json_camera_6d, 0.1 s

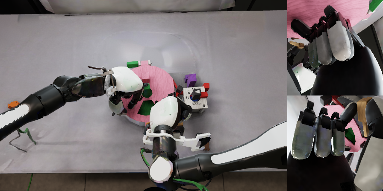R 108 84 782, 21 23 95, 9 96 -25, 14, tips 32 89 71, 37 52 75, 25 72 2, 41 69 -11, 56 66 -23. L -49 44 808, 38 82 42, 70 -56 45, 9, tips 29 -91 71, 31 -60 76, 11 -76 7, 25 -76 -5, 41 -76 -18. Camera 856, -3 -33 -94
{"right": {"position": [0.108, 0.084, 0.782], "rotation": [0.975, -0.135, -0.179, 0.087, 0.964, -0.253], "gripper": 0.014, "thumb": [0.032, 0.089, 0.071], "index": [0.037, 0.052, 0.075], "middle": [0.025, 0.072, 0.002], "ring": [0.041, 0.069, -0.011], "little": [0.056, 0.066, -0.023]}, "left": {"position": [-0.049, 0.044, 0.808], "rotation": [-0.602, -0.127, 0.788, 0.700, -0.558, 0.446], "gripper": 0.009, "thumb": [0.029, -0.091, 0.071], "index": [0.031, -0.060, 0.076], "middle": [0.011, -0.076, 0.007], "ring": [0.025, -0.076, -0.005], "little": [0.041, -0.076, -0.018]}}

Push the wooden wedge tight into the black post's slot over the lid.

{"right": {"position": [0.102, 0.080, 0.781], "rotation": [0.975, -0.131, -0.179, 0.086, 0.967, -0.242], "gripper": 0.000, "thumb": [0.032, 0.089, 0.071], "index": [0.037, 0.052, 0.075], "middle": [0.025, 0.072, 0.002], "ring": [0.041, 0.069, -0.011], "little": [0.056, 0.066, -0.023]}, "left": {"position": [-0.049, 0.044, 0.808], "rotation": [-0.603, -0.124, 0.788, 0.699, -0.558, 0.448], "gripper": 0.007, "thumb": [0.029, -0.091, 0.071], "index": [0.031, -0.060, 0.076], "middle": [0.011, -0.076, 0.007], "ring": [0.025, -0.076, -0.005], "little": [0.041, -0.076, -0.018]}}
